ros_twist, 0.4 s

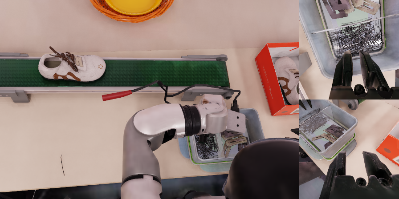R 228 -284 105, 57 58 -58, 71 -71 -2, 26. L 250 -61 70, 0 -20 -98, -99 15 -3, 11. Camera -3 195 852, 40 -13 -91, -4 -99 12

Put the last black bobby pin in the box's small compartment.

right_twist: {linear: {x: 0.000, y: 0.000, z: 0.000}, angular: {x: 0.00, y: 0.00, z: 0.00}}
right_gripper: {position: 0.026}
left_twist: {linear: {x: -0.041, y: 0.186, z: 0.040}, angular: {x: -0.44, y: -0.24, z: 1.06}}
left_gripper: {position: 0.012}
